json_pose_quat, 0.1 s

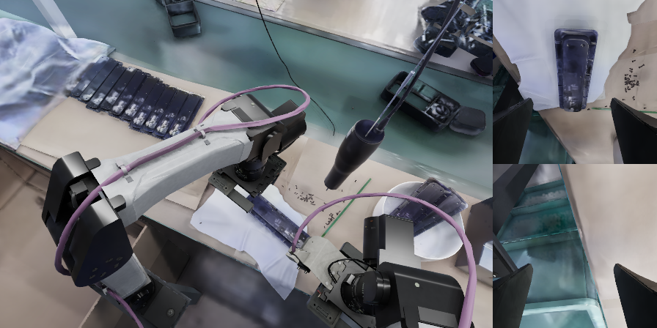R 200 -173 126, 0 8 -100, 99 -14 -1, 83. L 301 89 124, 0 9 -100, 99 -14 -1, 81. Camera 106 3 703, 38 23 -90, 51 -86 0
{"right": {"position": [0.200, -0.173, 0.126], "rotation": [0.027, -0.755, -0.654, -0.026], "gripper": 0.083}, "left": {"position": [0.301, 0.089, 0.124], "rotation": [0.031, -0.754, -0.656, -0.030], "gripper": 0.081}}

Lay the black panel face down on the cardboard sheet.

{"right": {"rotation": [0.027, -0.756, -0.654, -0.026]}, "left": {"position": [0.300, 0.078, 0.106], "rotation": [0.031, -0.757, -0.652, -0.030], "gripper": 0.080}}
